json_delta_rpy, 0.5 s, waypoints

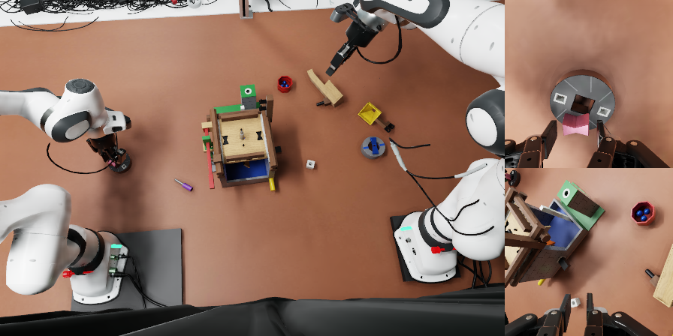R 478 -249 273, -27 47 -84, 66 -54 -51, 22. L 313 505 49, -24 12 -96, -47 -88 1, 48. Camera -165 28 1171, 35 -1 -94, -6 -100 -1

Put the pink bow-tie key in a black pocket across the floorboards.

{"left": {"position": {"x": 0.9, "y": 1.9, "z": -3.2}, "rotation": {"roll": 0.0, "pitch": -1.0, "yaw": 0.1}}}
